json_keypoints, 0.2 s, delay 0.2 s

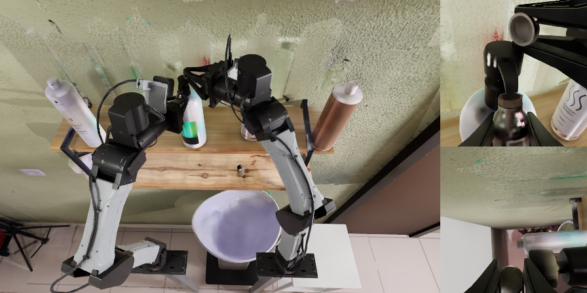R 353 79 569, 52 86 -2, -4 1 -100, 19. L 313 108 514, 89 -41 -22, -39 -91 12, 23. Camera -144 -17 990, 55 3 -83, 2 -100 -2
{"right": {"points": [290.7, -23.4, 570.6, 353.5, 79.2, 588.0, 351.8, 79.4, 549.1]}, "left": {"points": [207.3, 157.0, 541.1, 305.0, 88.3, 516.9, 322.0, 127.7, 511.9]}}

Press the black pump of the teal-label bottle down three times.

{"right": {"points": [304.8, -9.8, 550.7, 365.4, 94.5, 560.4, 362.8, 94.0, 528.2]}, "left": {"points": [207.1, 157.1, 540.9, 306.0, 91.0, 516.4, 320.7, 125.0, 512.2]}}
